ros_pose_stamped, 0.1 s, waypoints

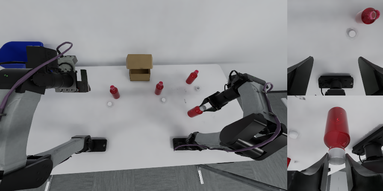R 197 -386 158, -1 14 -99, -90 -44 -5, 30. L 264 308 273, 55 0 -84, -1 -100 0, 86. Camera -1 1 728, 44 -3 -90, -1 -100 3
right_pose: {position: {x: 0.1974, y: -0.3855, z: 0.1578}, orientation: {x: -0.848, y: 0.525, z: 0.040, w: 0.056}}
right_gripper: {position: 0.0303}
left_pose: {position: {x: 0.2641, y: 0.3075, z: 0.2734}, orientation: {x: 0.958, y: -0.003, z: 0.286, w: 0.001}}
left_gripper: {position: 0.0861}

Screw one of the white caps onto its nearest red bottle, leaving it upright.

right_pose: {position: {x: 0.1950, y: -0.4095, z: 0.1618}, orientation: {x: -0.862, y: 0.507, z: 0.012, w: 0.018}}
right_gripper: {position: 0.0200}
left_pose: {position: {x: 0.2661, y: 0.3075, z: 0.2734}, orientation: {x: 0.957, y: -0.001, z: 0.289, w: -0.003}}
left_gripper: {position: 0.0869}
